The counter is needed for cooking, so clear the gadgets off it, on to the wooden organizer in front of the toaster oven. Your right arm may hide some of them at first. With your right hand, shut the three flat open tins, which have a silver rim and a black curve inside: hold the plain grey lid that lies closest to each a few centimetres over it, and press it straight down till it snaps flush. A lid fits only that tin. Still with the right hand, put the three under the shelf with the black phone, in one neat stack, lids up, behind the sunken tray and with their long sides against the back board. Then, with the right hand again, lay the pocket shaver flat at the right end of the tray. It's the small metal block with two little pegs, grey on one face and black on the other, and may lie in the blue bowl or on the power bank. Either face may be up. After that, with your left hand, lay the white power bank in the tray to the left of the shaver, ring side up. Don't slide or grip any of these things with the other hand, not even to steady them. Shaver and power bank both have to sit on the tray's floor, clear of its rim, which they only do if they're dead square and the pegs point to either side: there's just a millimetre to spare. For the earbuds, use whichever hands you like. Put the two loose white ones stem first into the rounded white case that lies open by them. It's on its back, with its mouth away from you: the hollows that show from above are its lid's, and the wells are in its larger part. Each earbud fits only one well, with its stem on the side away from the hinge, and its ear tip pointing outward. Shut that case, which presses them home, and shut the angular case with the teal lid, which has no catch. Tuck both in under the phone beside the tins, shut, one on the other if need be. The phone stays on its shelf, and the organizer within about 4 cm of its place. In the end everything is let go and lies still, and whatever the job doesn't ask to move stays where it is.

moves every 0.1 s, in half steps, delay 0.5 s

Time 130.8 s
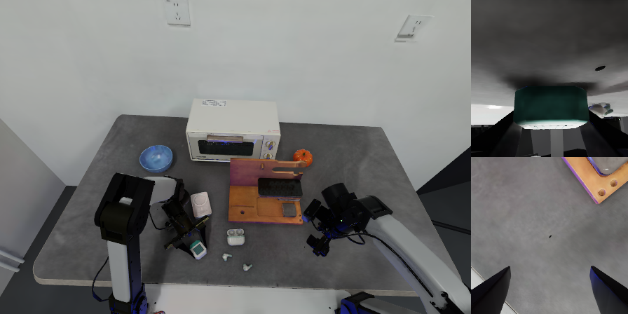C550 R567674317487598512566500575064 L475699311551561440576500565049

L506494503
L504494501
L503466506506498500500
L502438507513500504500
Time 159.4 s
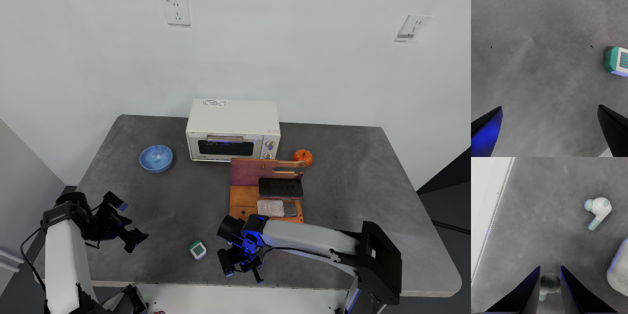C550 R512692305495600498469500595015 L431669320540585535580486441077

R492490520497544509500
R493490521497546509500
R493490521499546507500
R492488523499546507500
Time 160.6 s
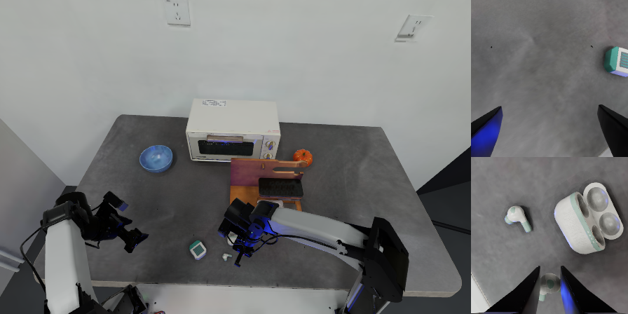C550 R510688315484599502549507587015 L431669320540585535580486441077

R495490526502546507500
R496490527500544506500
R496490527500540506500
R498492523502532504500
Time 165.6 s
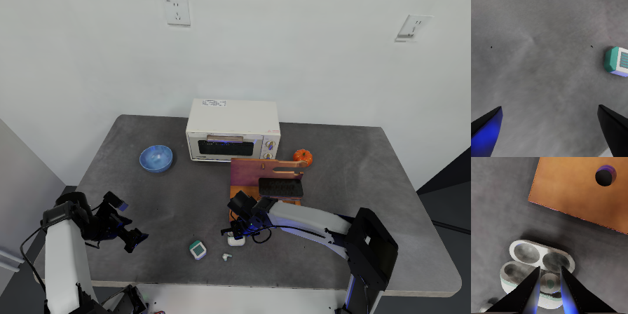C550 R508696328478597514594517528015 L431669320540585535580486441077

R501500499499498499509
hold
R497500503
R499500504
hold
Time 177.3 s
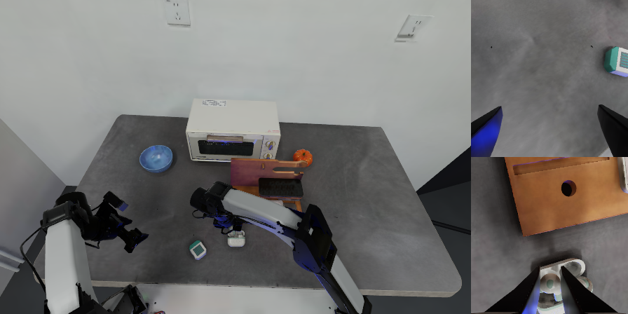C550 R504692333522596516596482478015 L431669320540585535580486441077

R494506489
R493506487
R493506487
R494508486
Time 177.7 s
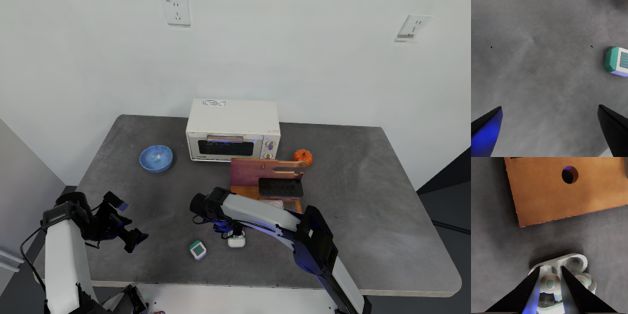C550 R504694330522596516596481478015 L431669320540585535580486441077

R495506487
R494506489
R494504492
R493502496
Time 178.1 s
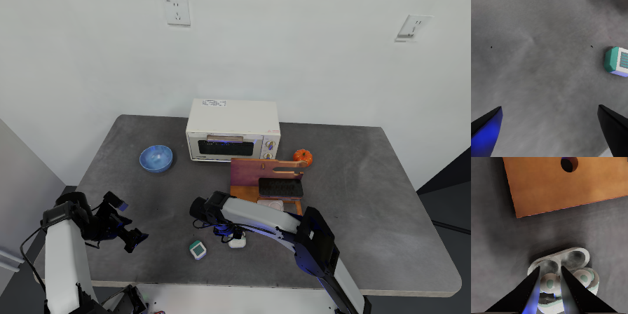C550 R504695328523596517596481478015 L431669320540585535580486441077

R493502496
R493502496
R493502496
R494502497
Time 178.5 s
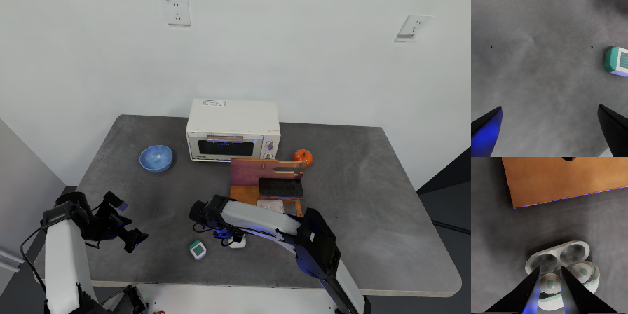C550 R504696326522596517596482478015 L431669320540585535580486441077

R496502499
hold
hold
hold
hold
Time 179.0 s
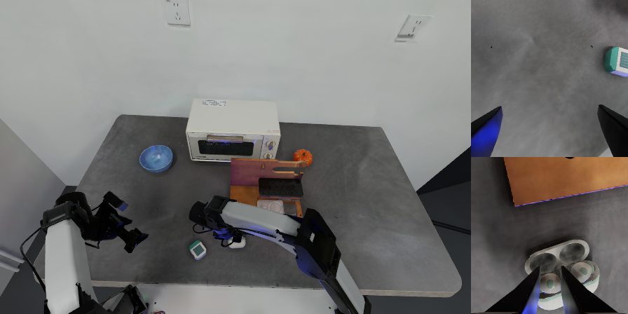C550 R503696326522596517596482478015 L431669320540585535580486441077

hold
R500502500499500499514 L530506498506492500500
R500502500499500499508 L558512497510484498500
L572514497513478498500
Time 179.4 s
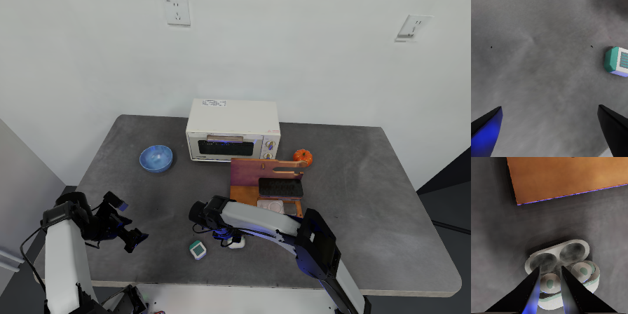C550 R503696326521596517596483478015 L431669320540585535580486441077

R506498500 L540510502507482498500
R518480501 L538510503507480498500
R533460503 L554514502510478501500
R543446505501498501500 L566514500514474500500
R558458503 L561512506513468498500
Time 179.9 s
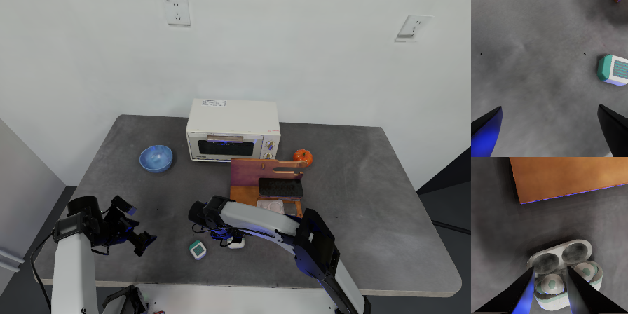C550 R502696326521596516596483478023 L441671319539582541582489445077

R571474498501496501500 L558512509514466497500
R574482498 L560510510516464498500
R547486503504496504500 L536502512513472495500
R547486503504496504500 L537500513514470497500
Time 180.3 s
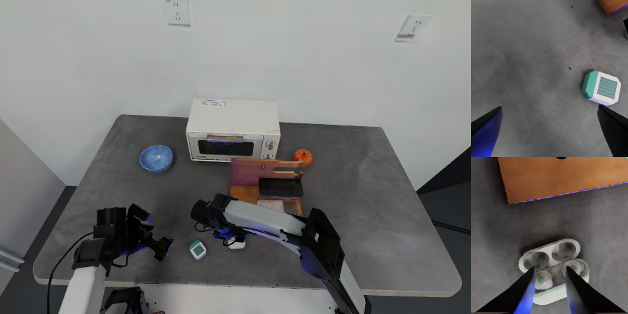C550 R507690326521596516596483478023 L452673317535580549587492450077

R558486500504496504500 L553506509514472497500
R572480500503496503500 L564510506517470497500
R547484503503496503500 L540500510515474495500
R547486503503496503500 L543498510515476495500
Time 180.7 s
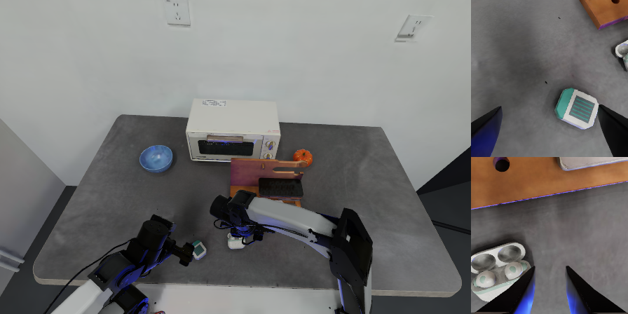C550 R520686325521597516596483479023 L464677317529577557592495462077

R561486500504494501500 L557498507517476494500
R575480500506496503500 L569504503518474495500
R548484502506496503500 L545498507514478494500
R547486503503496503500 L545498507515478493500
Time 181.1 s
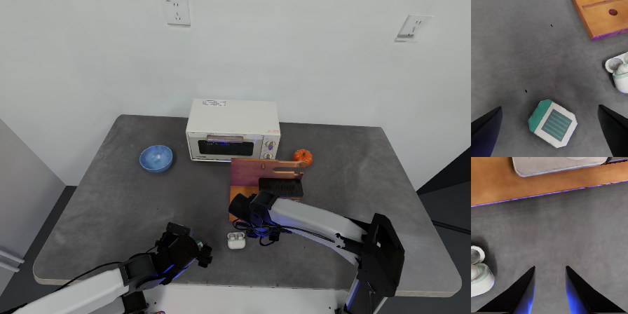C550 R531684324518597517597485480023 L474680316520574564596498472077

R559486501503494503500 L557500504517476497500
R574480498503496503500 L568506501518476498500
R548486499503496503500 L541502503514480497500
R547486497503494503500 L540502502516482498500
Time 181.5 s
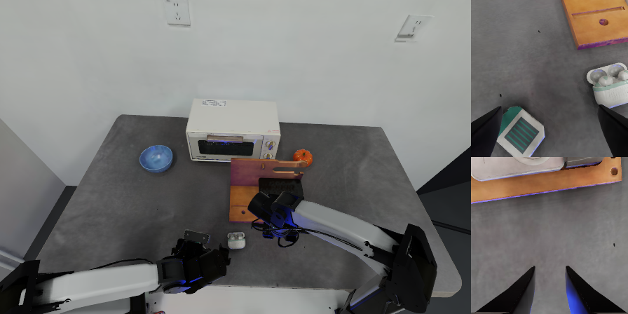C550 R543681323517597518597486482023 L484682316512570571599500483077

R559486496503494503500 L552504500517480500500
R572480497503494503500 L565508498520478500500
R548486496 L538502503516482498500
R548488496501494501500 L510496504511490500500
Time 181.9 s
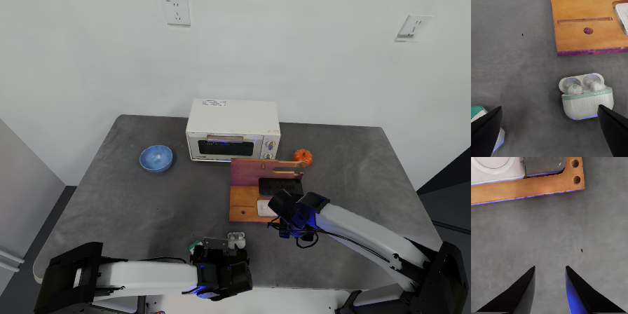C550 R554679322516597519598488483023 L495684315504565576600500495077

R559486496502494504500 L496492504507496501500
R573482495503494503500 L496492504507498501500
R547486497501494501500 L499494504507500501500
R545488496501492501500 L499494504506500503500
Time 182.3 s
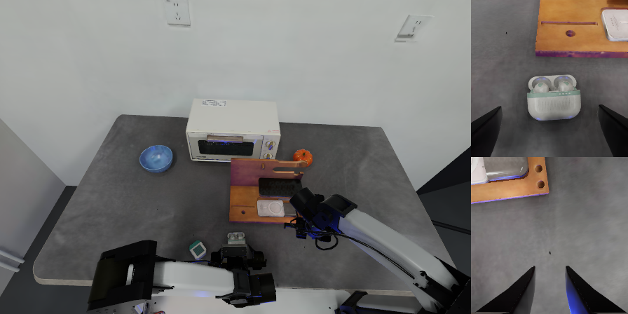C550 R566676321514597520598489484023 L506687314496560580600499506077

R558484497503494503500 L499494504506500503500
R568482496503494503500 L499494504
R547486497503492503500 L499496501
R537488496503492503500
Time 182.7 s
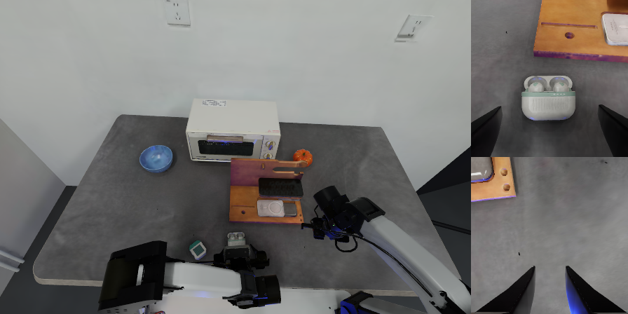C550 R577674320513597521598490485023 L506686314495559580600499507077

R534488499503492503500
R534488499501494501500
R526490502504494501500
R520490502504494501500
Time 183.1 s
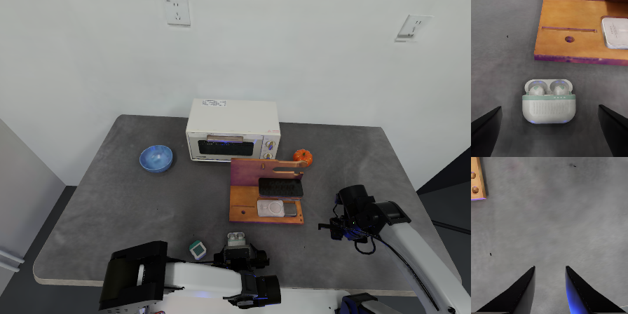C550 R588672319512597522599491486023 L506685315494558582600499507077

R516490504504496501500
R514490505504496501500
R513492504504496501500
R513492504
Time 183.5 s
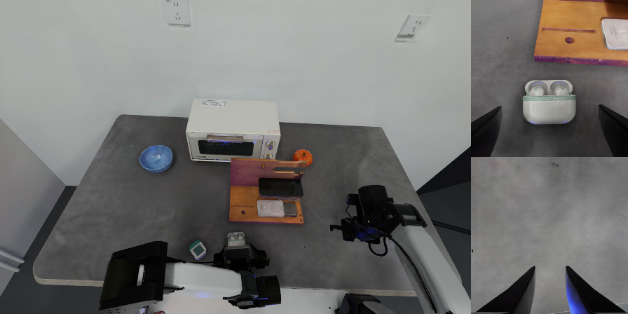C550 R595671318511597521599492488023 L506685315494557582600499507077

R513490504
R509492505
R502494504
R497494506
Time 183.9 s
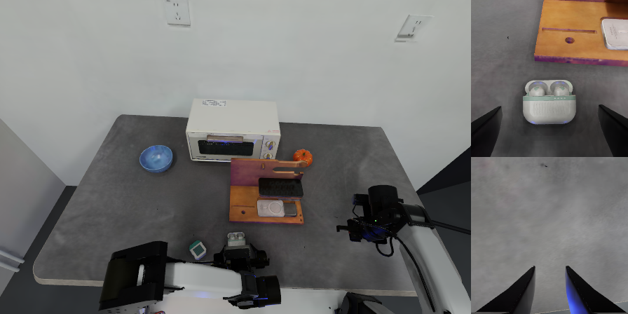C550 R598670317511597521599491489023 L506685315494557582600499507077

R497494506
R497494506
R499494507
R500496506
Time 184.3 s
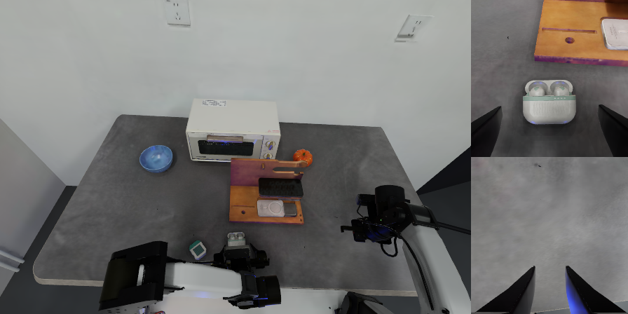C550 R600669317511597521599492489023 L506685315494557582600499507077

R499498504
hold
hold
hold
hold
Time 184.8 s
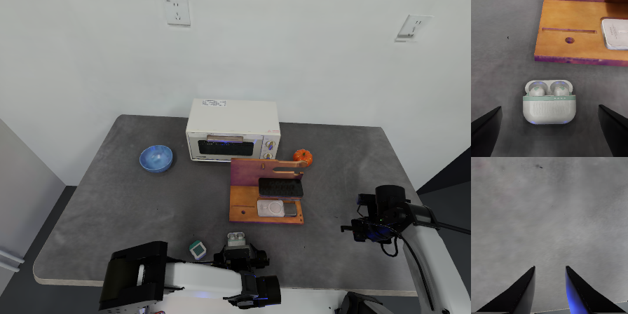C550 R600669317510597522599492490023 L506685315494557582600499507077

R500500500500500500540 L499520507
R500500500500500500540 L497536511
R500500500500500500540 L499542513500498500500
R500500500500500500532 L500526508
R500500500500500500519 L502518510
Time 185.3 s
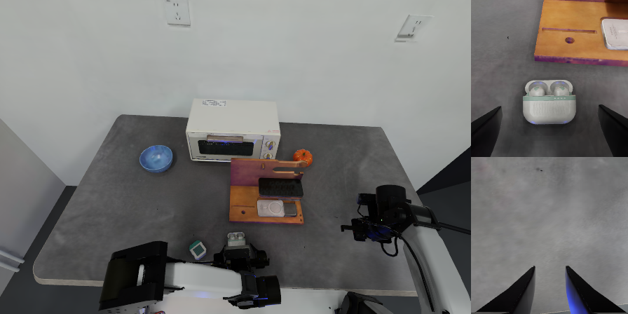C550 R600669318510597523599492490023 L506685315494557582600499507077

R500500500500500500507 L500516514
L499518516
L499510510
L499510507
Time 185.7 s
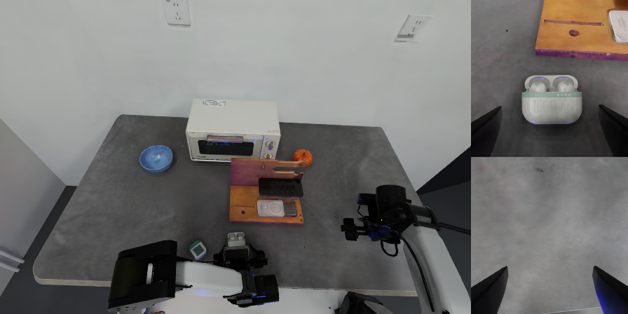C550 R600669318510597523599492490080 L505691317493557582600500509077

L497512509
L497514511
L499514513
L499512510
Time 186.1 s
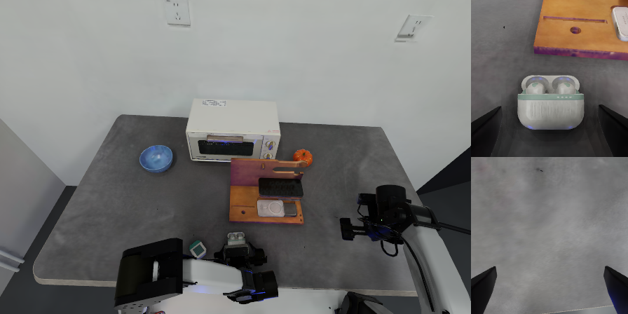C550 R600669318510597523599492490087 L505694319493557582600499509077

L499508504
hold
hold
hold
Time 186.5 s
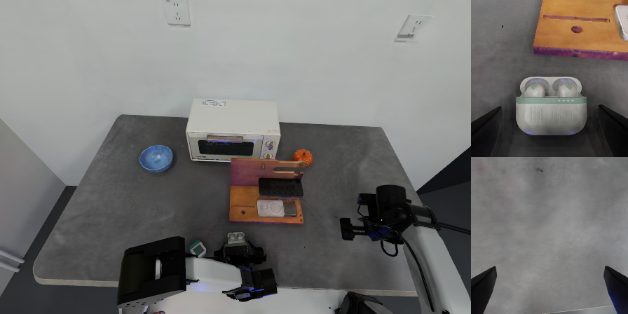C550 R600669318510597523599492490087 L505695321493557582600499509077

hold
hold
hold
hold
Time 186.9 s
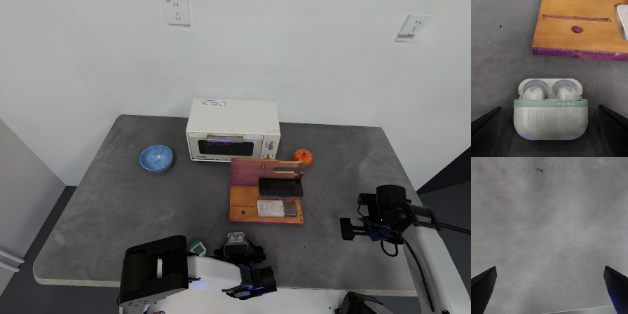C550 R600669318510597523599492490087 L505696321493557582600499509077

L500502500500500500460
L500500500500500500460
L500500500500500500460
L500500500500500500460
L500500500500500500460
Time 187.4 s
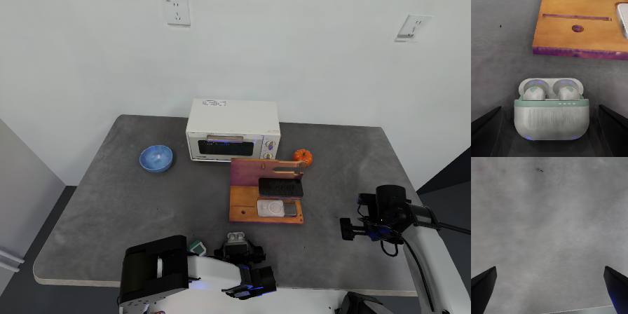C550 R600669318510597523599492490087 L505696321493557582600500508077

L499500499500500500460
L500502494484500499490
L501502490472500498490
L504504487462502497490
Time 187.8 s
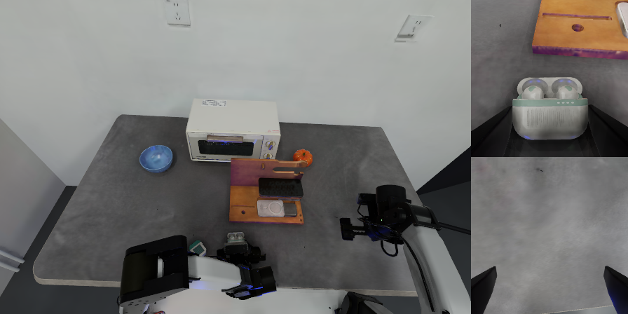C550 R600669318510597523599492490087 L505696321493557582600500508060

L502506486460502498490
L502506486459500497490
L504506484459500497490
L504506482459502497490
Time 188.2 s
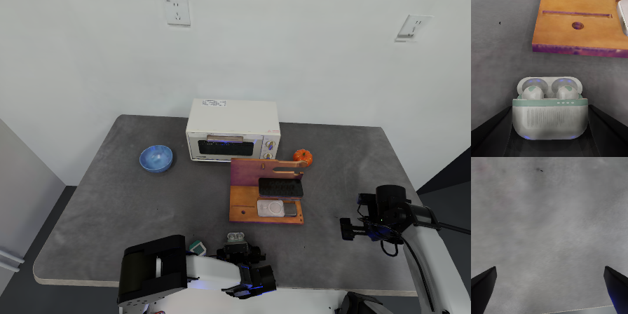C550 R600669318510597523599492490087 L505697321494563577600500509060

L502506480459502497490
L502504486472502498490
L503504489486502500490
L503502491
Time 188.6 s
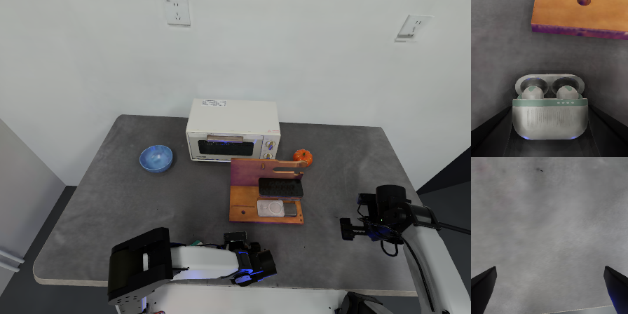C550 R600669318510597523599492490087 L505697319495580559600500510060

L501502493
L503502494
L503502494
L503502494
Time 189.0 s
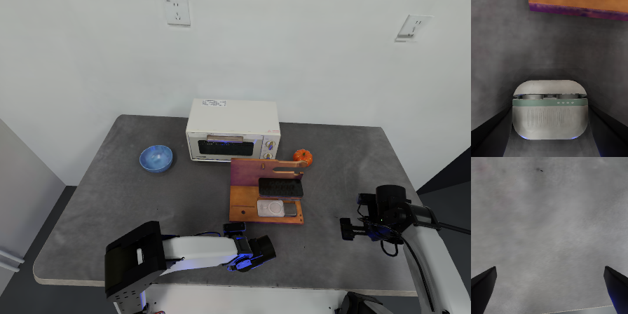C550 R600669318510597523599492490087 L505698318496589545600500510060

L501502496
hold
hold
hold
L489470495500492500490
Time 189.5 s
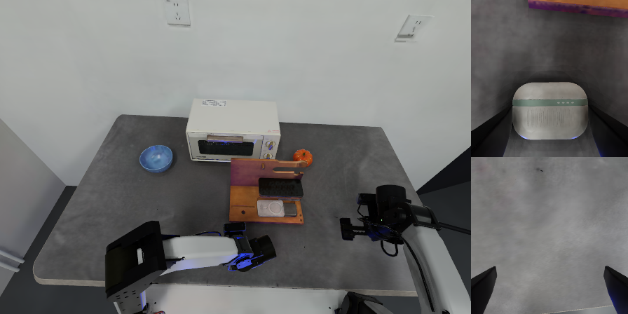C550 R600669318510597523599492490087 L505698317496589544600500509060

L478438488500486500490
L457444487503470500490
L443468487506460500490
L433486483504454501490
L432486485506452500490
L439486489507454498490
L446488490507460501490
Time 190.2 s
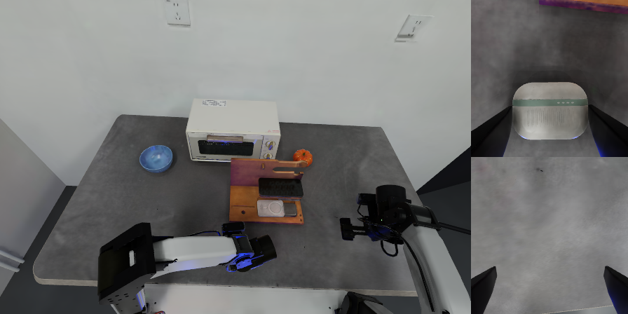C550 R600669318510597523599492490087 L503691314494591541599500516060

L457490493506466500490
L472492498506478500490
L477492501506484500490
L477492501506484500490
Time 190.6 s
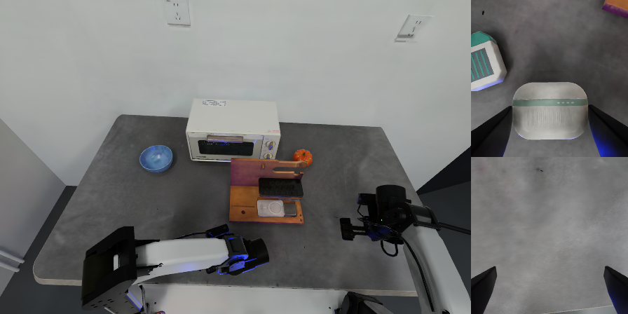C550 R600669318510597523599492490087 L491690309482591537591501542060

L475490501506484500490
L477492501507484501490
L483492503507488501490
L483492503504490501490
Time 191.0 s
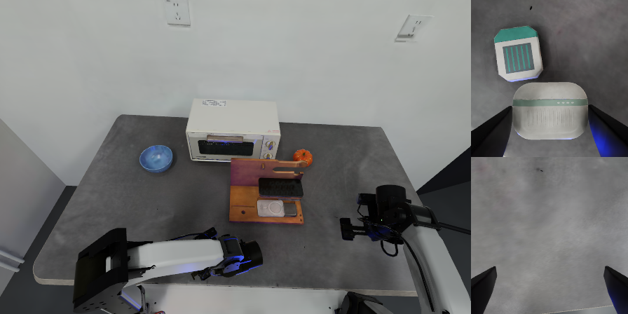C550 R600669318510597523599492490087 L486689307477591534584501554060

L480492503504490501490
L483494503504492501490
L486494506507492501490
L489494506507494501490
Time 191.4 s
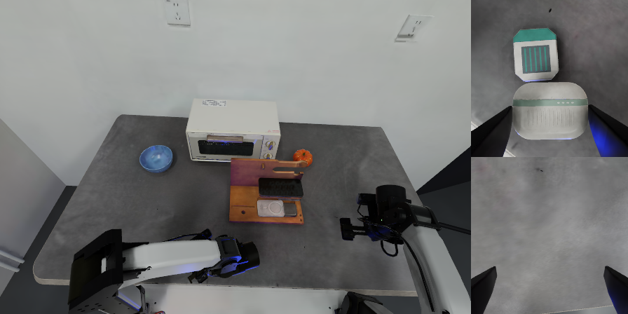C550 R600669318510597523599492490087 L483689306474591533579500561060

L490492507507496501490
L493492507504498501490
L495494509
L495494509
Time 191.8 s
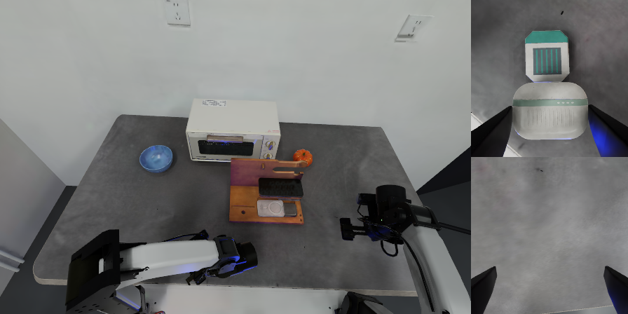C550 R600669318510597523599492490087 L481689305473591531577501564060

L495494509507498501490
L495494509507498501490
L497496506
L499498504
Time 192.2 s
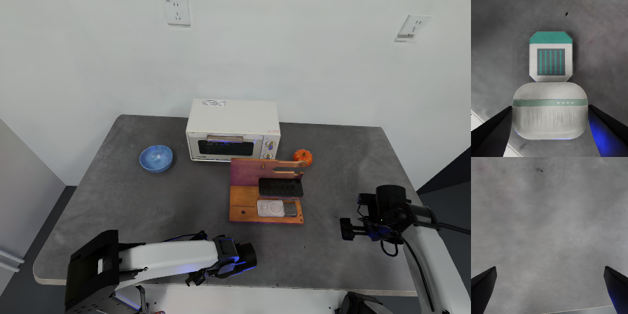C550 R600669318510597523599492490087 L481689305472591531576501565060

hold
hold
hold
hold
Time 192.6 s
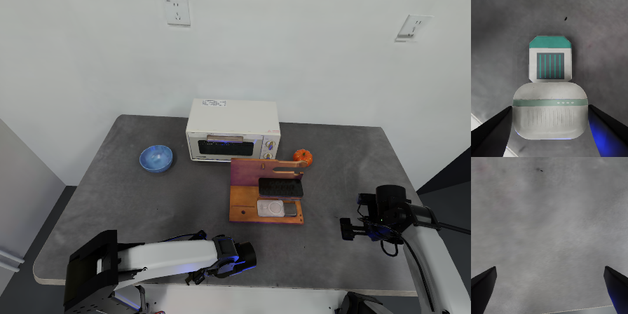C550 R600669318510597523599492490087 L480688306472590533575499566060

L486504517500502500490
L474506530
L473506535
L481508529
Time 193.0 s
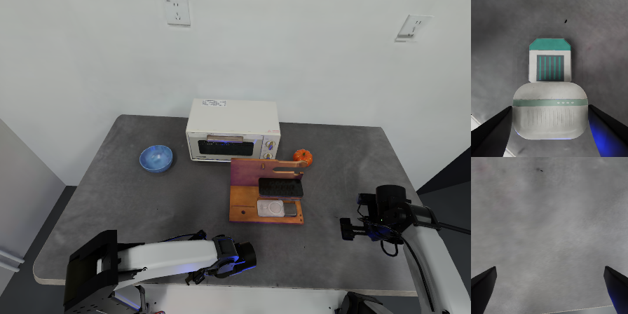C550 R600669318510597523599492490087 L480688306472590534575499566060

L486510523500506500490
L491510519
L493508516
L495506514
L496510510
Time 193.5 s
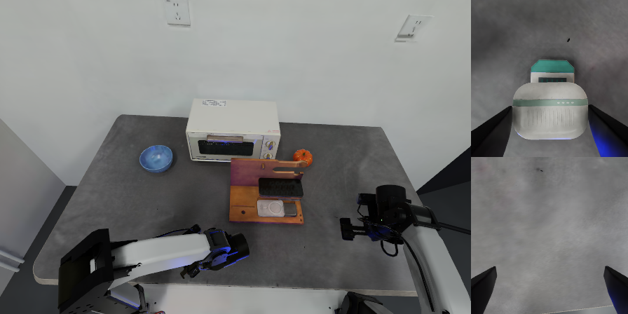C550 R600669318510597523599492490087 L475689311471590533575499567060

L499514507
L500516506
L502510504
L503504503
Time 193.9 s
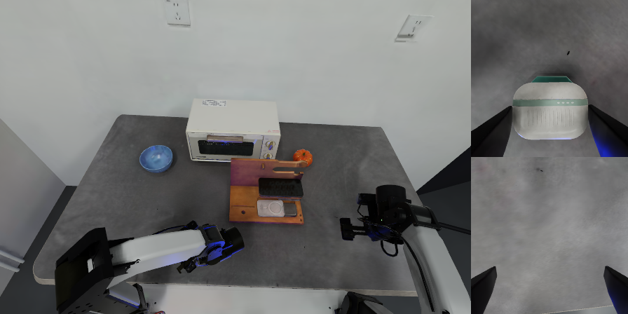C550 R600669318510597523599492490087 L473691314471590533575500566060

L504504501
L503504500
hold
hold
